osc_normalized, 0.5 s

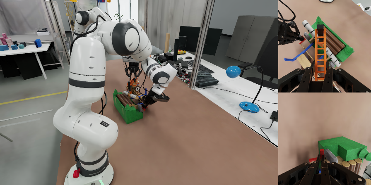R 377 -206 95, -43 20 -88, -90 -12 42, 7. L 350 -21 222, -25 -37 -90, -83 55 0, 31. Camera 53 -936 716, 30 79 -53, 93 -36 0

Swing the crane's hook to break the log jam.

[0.000, 0.000, 0.000, 0.000, 0.000, 0.000, 0.85, 0.000, -0.026, -0.058, 0.112, -0.075, 0.026, 1.00]
